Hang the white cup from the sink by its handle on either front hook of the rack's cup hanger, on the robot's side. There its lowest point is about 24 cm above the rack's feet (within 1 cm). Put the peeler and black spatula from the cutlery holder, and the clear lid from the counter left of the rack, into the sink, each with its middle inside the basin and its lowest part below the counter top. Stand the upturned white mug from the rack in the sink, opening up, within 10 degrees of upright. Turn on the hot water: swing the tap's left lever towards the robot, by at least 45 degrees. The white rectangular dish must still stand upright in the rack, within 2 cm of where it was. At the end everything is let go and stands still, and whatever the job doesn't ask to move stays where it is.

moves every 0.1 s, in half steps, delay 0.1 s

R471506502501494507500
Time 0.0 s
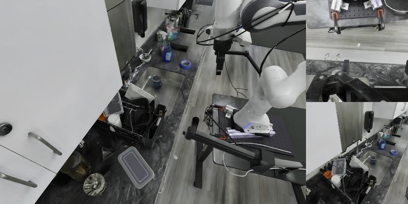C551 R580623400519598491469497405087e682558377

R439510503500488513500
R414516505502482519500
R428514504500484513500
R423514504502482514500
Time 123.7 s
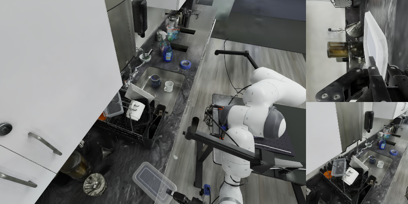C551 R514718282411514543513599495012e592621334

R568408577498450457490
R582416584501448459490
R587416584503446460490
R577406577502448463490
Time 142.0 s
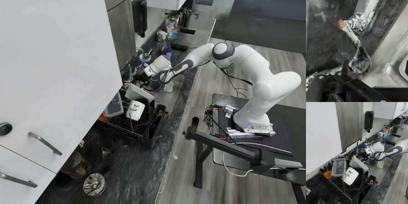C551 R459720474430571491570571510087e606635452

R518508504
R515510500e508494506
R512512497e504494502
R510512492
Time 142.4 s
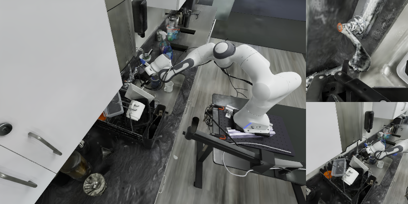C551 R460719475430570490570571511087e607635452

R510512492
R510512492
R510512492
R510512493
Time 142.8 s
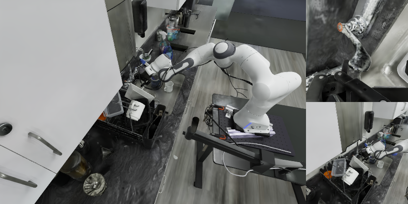C551 R460719475429570489569571510087e607635452

R511512494
R511512496
R511512496
R510512498
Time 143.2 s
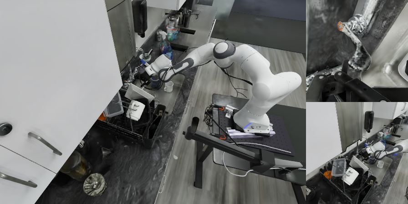C551 R460719475429570489569572510087e607635452

R510512498
R510512498
R510512498
R510512498
R514498489
R518486480
R528460473502506496500
R531428477501514498500
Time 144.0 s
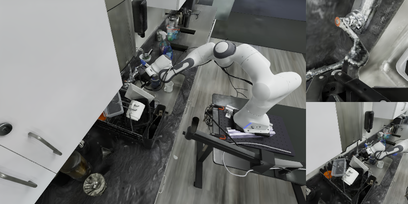C551 R462720471430571488570571511087e608631453

R531400481501522498500
R535382481501526498500
R535376481501528498500
R535374477501528498500
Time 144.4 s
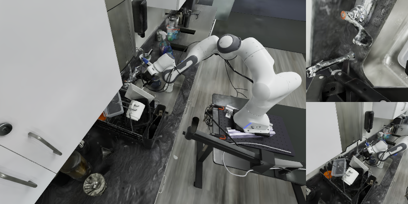C551 R467709469430571495571571504087e609617451

R523402480500520500500
R512428484502514501500
R499452488501508503500
R489466491500506504500
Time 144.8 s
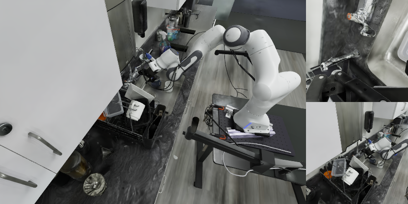C551 R471701467431573500573569500087e610604447

R481470489499504506500
R475468488498504508500
R476472489499502506500
R483478494
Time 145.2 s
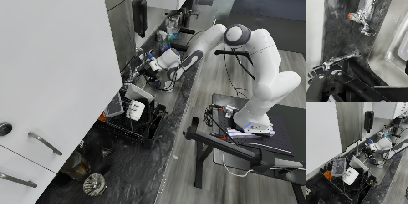C551 R471699466430571501571570498087e610601446

R488488501
R495494506
R497500507
R497502505
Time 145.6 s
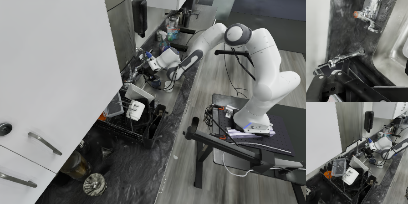C551 R470697466430571501571570498087e609600445

R497504503
R497504501
R497504501
R497504501
R497504501
R498504499
R498504499
R498504499
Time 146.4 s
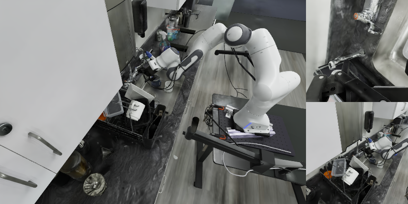C551 R470697466429571502571571498087e609601445

hold
hold
hold
hold
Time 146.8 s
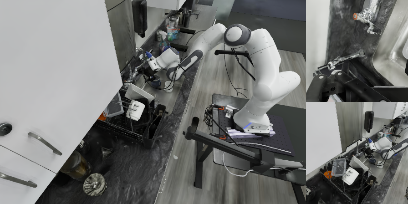C551 R470697466429571502571571498087e609601445

hold
hold
hold
hold
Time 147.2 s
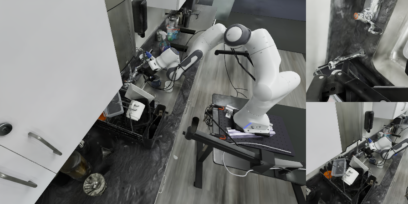C551 R469697466429571501571571498087e609601445

hold
hold
hold
hold
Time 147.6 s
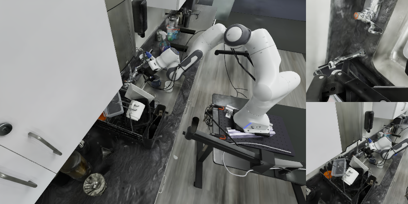C551 R469697466429571501571571498087e609601445

hold
hold
hold
hold
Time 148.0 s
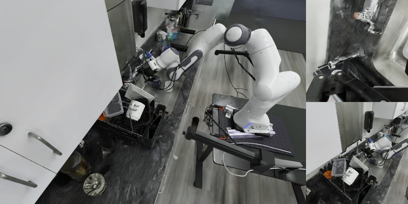C551 R469697466429571501571571498087e609601445

done
